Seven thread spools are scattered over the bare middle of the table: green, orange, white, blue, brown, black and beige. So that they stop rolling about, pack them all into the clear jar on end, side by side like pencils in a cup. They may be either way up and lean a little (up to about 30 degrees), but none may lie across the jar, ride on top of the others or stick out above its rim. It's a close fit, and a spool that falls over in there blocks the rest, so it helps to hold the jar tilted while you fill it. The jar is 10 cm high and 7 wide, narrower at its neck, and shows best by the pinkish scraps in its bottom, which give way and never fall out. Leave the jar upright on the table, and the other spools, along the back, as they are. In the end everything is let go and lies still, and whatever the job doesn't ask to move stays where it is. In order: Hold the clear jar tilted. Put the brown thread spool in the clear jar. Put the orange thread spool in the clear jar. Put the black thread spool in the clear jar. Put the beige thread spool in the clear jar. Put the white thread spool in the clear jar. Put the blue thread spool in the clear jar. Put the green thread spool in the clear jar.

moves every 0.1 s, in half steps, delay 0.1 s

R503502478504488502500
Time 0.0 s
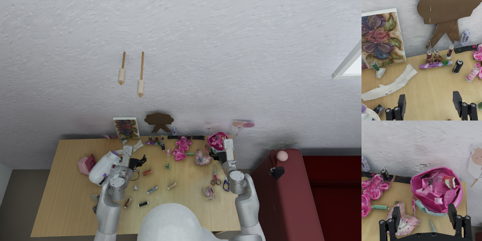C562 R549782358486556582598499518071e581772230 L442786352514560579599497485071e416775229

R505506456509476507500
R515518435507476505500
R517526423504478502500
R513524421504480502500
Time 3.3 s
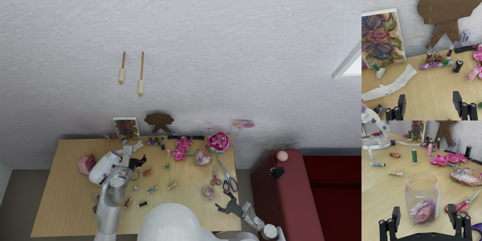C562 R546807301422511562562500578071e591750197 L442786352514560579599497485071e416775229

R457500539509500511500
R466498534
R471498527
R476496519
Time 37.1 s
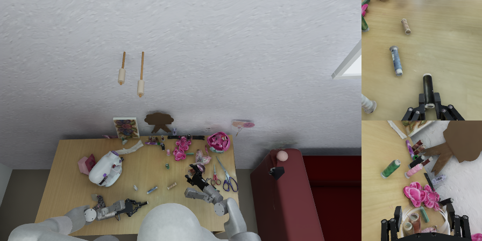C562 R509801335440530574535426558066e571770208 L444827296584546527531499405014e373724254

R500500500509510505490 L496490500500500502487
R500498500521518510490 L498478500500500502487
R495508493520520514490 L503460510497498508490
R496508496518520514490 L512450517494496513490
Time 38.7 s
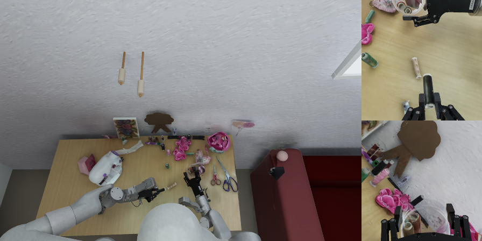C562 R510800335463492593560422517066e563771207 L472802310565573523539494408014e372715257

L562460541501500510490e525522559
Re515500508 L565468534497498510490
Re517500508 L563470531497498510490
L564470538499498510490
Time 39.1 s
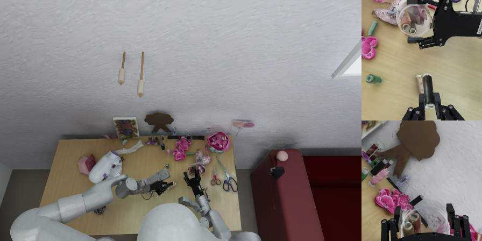C562 R510800335463491593560422517066e564771207 L484797316558578522541495409014e378718270

L560470541499498508490
L554472536499500506490
L539476531501500506490
L533482526501498506490
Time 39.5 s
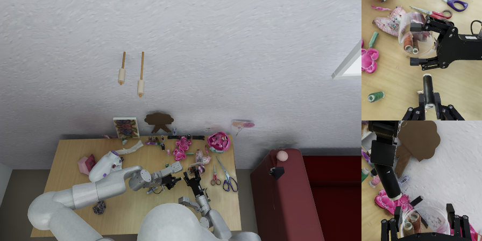C562 R510800335463491593560422517066e565771208 L494794322553582520542495410014e386720281

L528488523500498504490
L524488521500500504490
L518490518
Re511500505 L518488516502498502490e517508514
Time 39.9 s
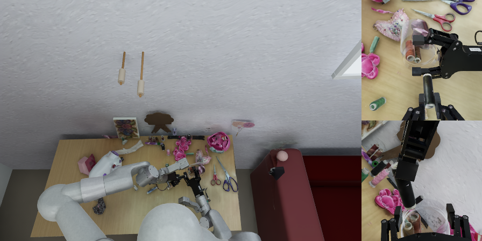C562 R510800335463491593560422517066e566771208 L498793325550585520543496410014e392720287

Re511500505 L516490516
L517494510500500502490
L515498508
L513494508498498500490
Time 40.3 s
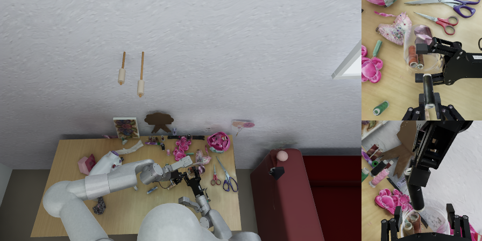C562 R510800335463491593560422517066e566771208 L501793327547586520544497410014e395721290

L507492507
L504494504
L502496502
L502496502
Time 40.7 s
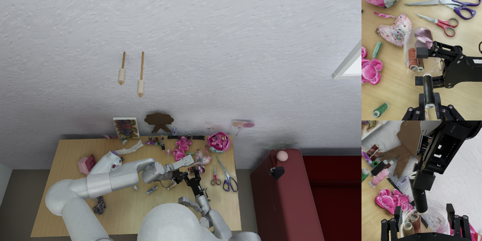C562 R510800335463491593560422517066e567771208 L501792327547586520544496410014e396721291

hold
hold
hold
L504502504500502500490
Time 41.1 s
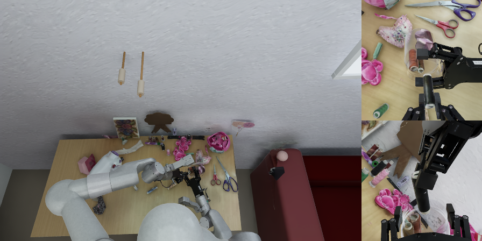C562 R510800335463491593560422517066e567771208 L502792327547586520545496411014e396721291

L507506507498504500490
L507506505
L509504505
L511504507
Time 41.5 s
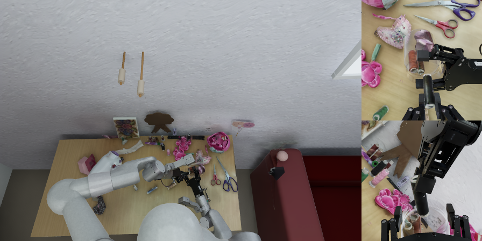C562 R510800335463491593560422517066e567771208 L503793328548586518543495410014e398722292

L511506505
L511508505
L512510503e513492512
L510508503e511490509
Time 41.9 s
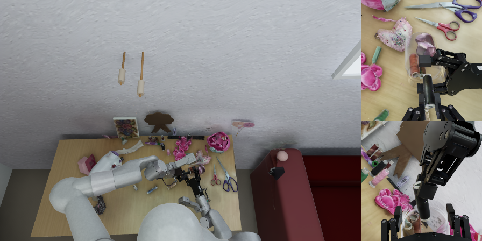C562 R510800335463491593560422517066e567771208 L505796329548586518543495410014e399722293

L509502507
L513500512
L511502509
L511504509
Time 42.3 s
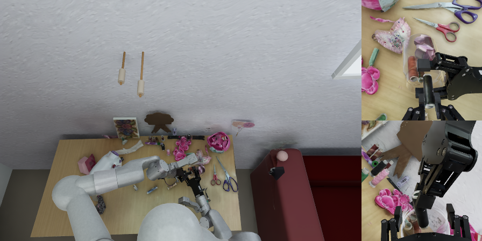C562 R510800335463491593560422517066e567771208 L506797330548586518543495410014e401722294

L511506507
L511506505
L510508503
L512508503
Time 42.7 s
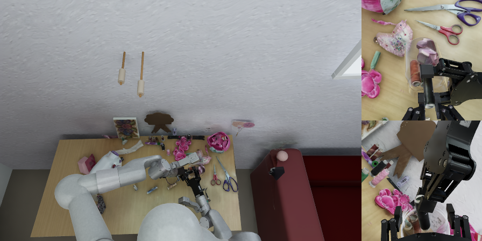C562 R510800335463491593560422517066e567771208 L508798332548586519543496410014e403722296

L512508501
L512508501
L512510503
L512508503
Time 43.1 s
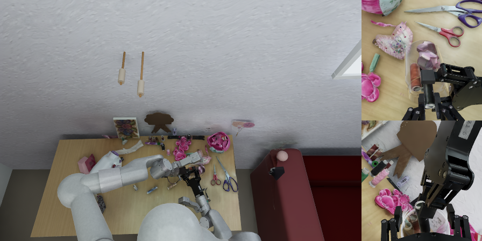C562 R510800335463491593560422517066e567771208 L510799333548586519543496410014e405723296

L512508501
L512510503
L512510503
L508504501500500500514
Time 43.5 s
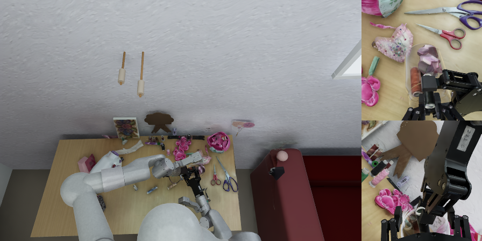C562 R510800335463491593560422517066e567771208 L512801334548586519543496410014e407724297

L504500498500500500507
hold
hold
hold
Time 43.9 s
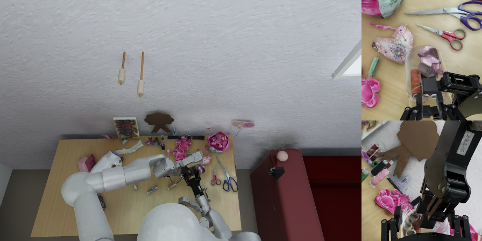C562 R510800335463491593560422517066e567771208 L512801334548586519543496410021e408724298

hold
hold
L489490491
L476478485
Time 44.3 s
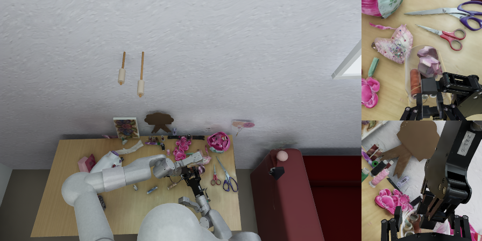C562 R510800335463491593560422517066e567771208 L512801332548586518543495410021e405724296

L461480485507498489500
L459482489516494480500
L444510475514492480512
L438528465510494481512
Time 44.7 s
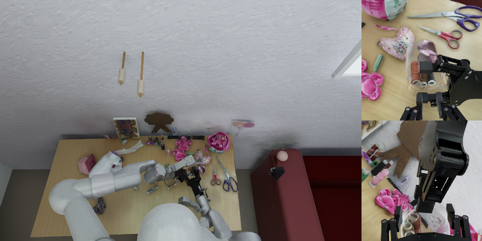C562 R510800335463491593560422517066e567771208 L504798330557578527545499411024e395724288

L443530467506496485509
L445534470508496485500
L445538470510494483500e452518426
L447542468506494485500e461516433
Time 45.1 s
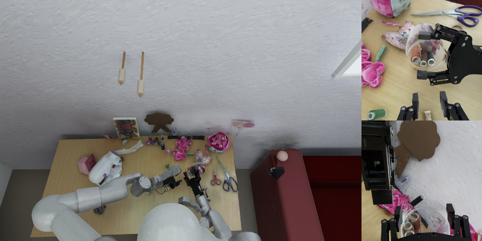C562 R510800335463491593560422517066e567771208 L494803324565568535547500412032e384726275

L453544470506496485500
L456544477508496485500
L456544477505496489500
L466534482503496492500
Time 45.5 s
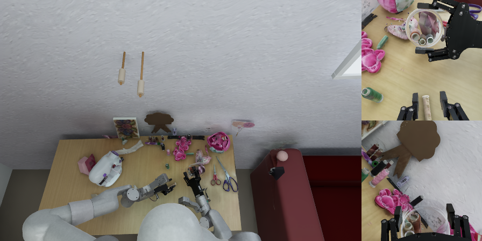C562 R510800335463491593560422517066e567771208 L486810319571558540549499413032e379729266

L475530487503496492500
L483528492505498493500
L485526492505498494500
L489520495503498494500
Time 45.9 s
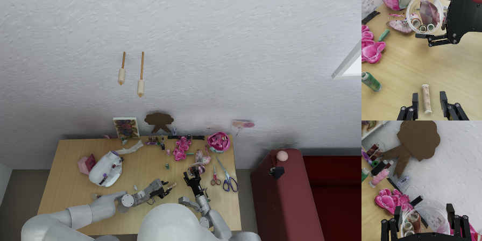C562 R510800335463491593560422517066e567771208 L482815318574552543551499414032e378731263

L493518495503498494500
L493516495502500496500
L493516493502500496500
L493516495503500494500
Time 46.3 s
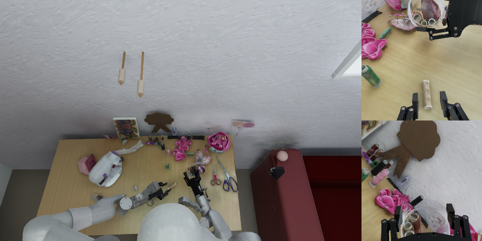C562 R510800335463491593560422517066e567771208 L481818317575548545552499414032e379733262

L494512495
L496506496
hold
hold
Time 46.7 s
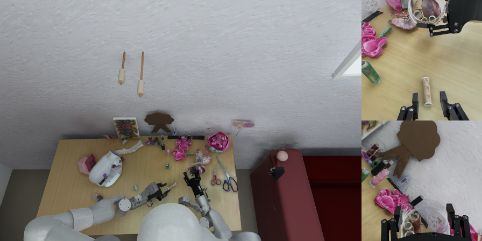C562 R510800335463491593560422517066e567771208 L481819317576547545552499415032e380735263

L509514507500498500494
L520528514500496500494
L517534510
L506536503
L498530502
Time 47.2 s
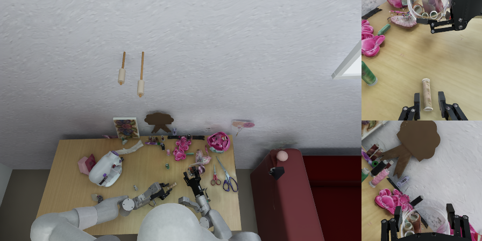C562 R510800335463491593560422517066e567771208 L483825319575547547553499415027e382738265

L500522500
L500510500502500502473
L500504498500500502473
L498502498500500500483
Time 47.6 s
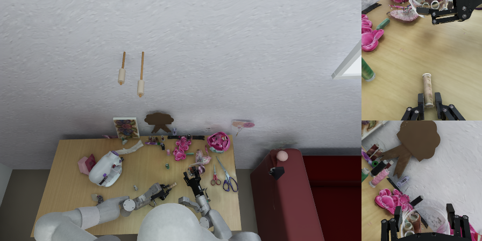C562 R510800335463491593560422517066e567771208 L483827319575547547554499416013e384740265

L498502500500500500488
L498490500500500500487
L500478500500500500487
L500460504495500509490
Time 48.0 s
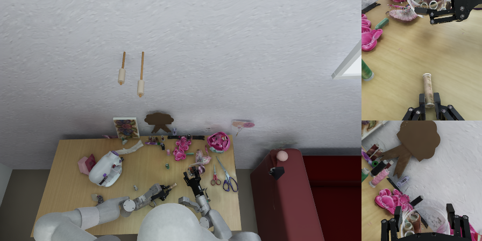C562 R510800335463491593560422517066e567771208 L484826317575548546553498415013e383738265

L501448512492502519490
L511416523494502521490
L521398527492502521490
L535388532494504519490e496466516
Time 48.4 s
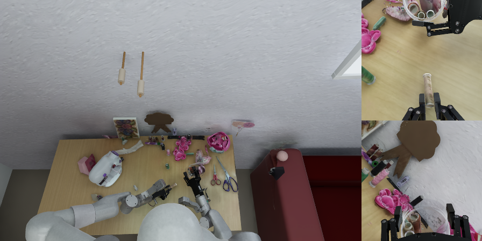C562 R510800335463491593560422517066e567771208 L485815318566563540553498415013e380732267

L540392535494504519490e508478531
L550400538494502519490
L558402541494504519490
L550432536496504514490
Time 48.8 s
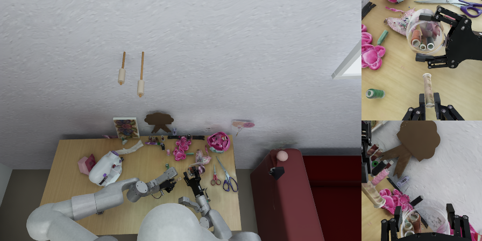C562 R510800335463491593560422517066e567771208 L493798322556577532552498414013e383728274

L535462530501504508490
L518484520499502506490
L514486518500500504490
L512486517502500504490
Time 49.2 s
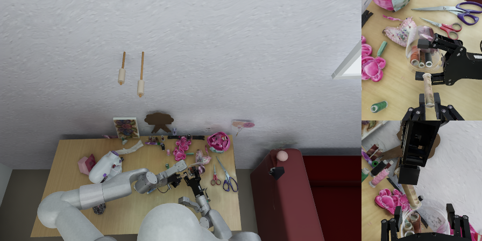C562 R510800335463491593560422517066e567771208 L499794325553580529550499413013e389727282

L512488517502500504490
L514488518500500504490
L512488516500500504490
L507488513
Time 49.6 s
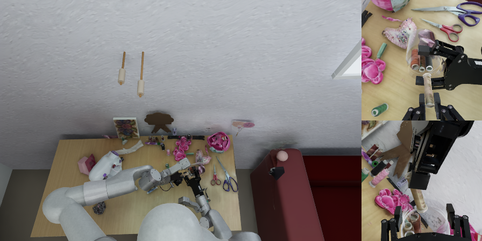C562 R510800335463491593560422517066e567771208 L501793327550582528550499413013e392727285

L503490510
L499492510
L499492510
L499492510
L499494510
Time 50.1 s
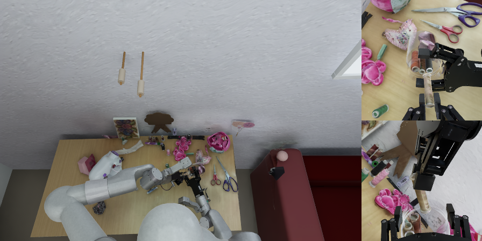C562 R510800335463491593560422517066e567771208 L501792327550582528550499413013e393727286

L499496506
hold
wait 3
L506504503500502502490
L510508503498502504490
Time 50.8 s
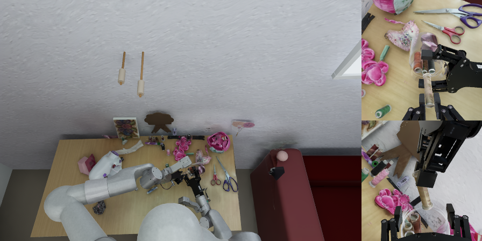C562 R510800335463491593560422517066e567771208 L502792328550582528550500413013e394727287

L508508503
L508508503
L507510505
L507510505
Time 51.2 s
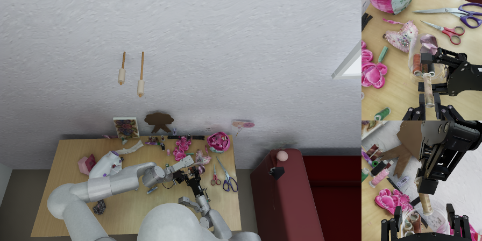C562 R510800335463491593560422517066e567771208 L504793329549583527549500413013e396727289

L508510503
L510512501
L510512501
L508516499
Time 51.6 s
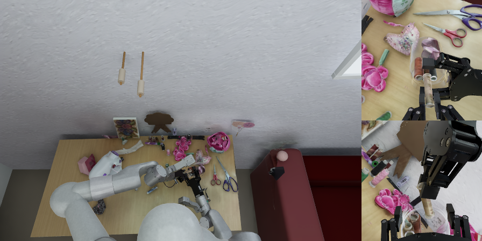C562 R510800335463491593560422517066e567771208 L505794331549582528549500413013e398728290

L510518499
L508516497
L508516497
L510516497
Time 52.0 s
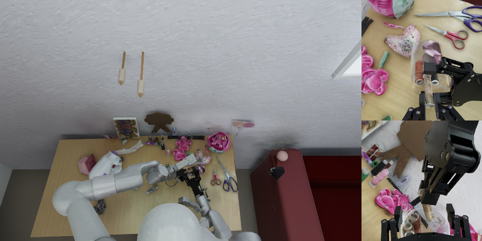C562 R510800335463491593560422517066e567771208 L507795332549582528549501413013e400728291

L511516495
L508516497
L508518499
L508516497
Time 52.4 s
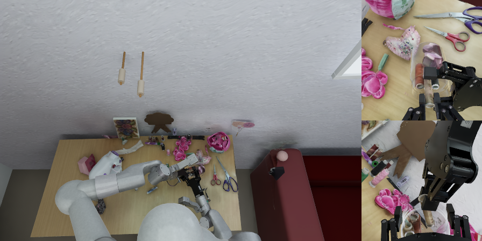C562 R510800335463491593560422517066e567771208 L508797333549582528549501413013e401729292

L510516497
L510518497
L509516495
L509516495
